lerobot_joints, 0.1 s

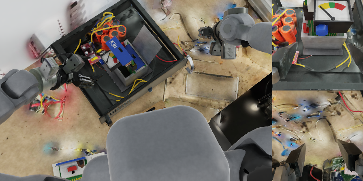R joints -118 -31 59 107 -39 15 -34, 509 -324 145, 42 -1 -91, 12 99 5, 56. L joints 130 26 -69 -115 -72 3 14, 435 107 197, 33 -70 -64, -90 -43 0, 78. Camera 4 45 1293, 28 -5 -96, -19 -98 0
{"right_j1.pos": -118.4, "right_j2.pos": -31.2, "right_j3.pos": 58.6, "right_j4.pos": 107.1, "right_j5.pos": -39.2, "right_j6.pos": 15.1, "right_j7.pos": -34.2, "right_grip.pos": 63, "left_j1.pos": 129.8, "left_j2.pos": 25.9, "left_j3.pos": -69.1, "left_j4.pos": -114.9, "left_j5.pos": -71.8, "left_j6.pos": 3.2, "left_j7.pos": 14.0, "left_grip.pos": 89}

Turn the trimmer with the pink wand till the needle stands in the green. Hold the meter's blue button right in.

{"right_j1.pos": -119.8, "right_j2.pos": -29.2, "right_j3.pos": 57.1, "right_j4.pos": 103.9, "right_j5.pos": -40.3, "right_j6.pos": 15.4, "right_j7.pos": -32.2, "right_grip.pos": 64, "left_j1.pos": 129.8, "left_j2.pos": 25.9, "left_j3.pos": -69.1, "left_j4.pos": -114.9, "left_j5.pos": -71.8, "left_j6.pos": 3.2, "left_j7.pos": 14.0, "left_grip.pos": 90}
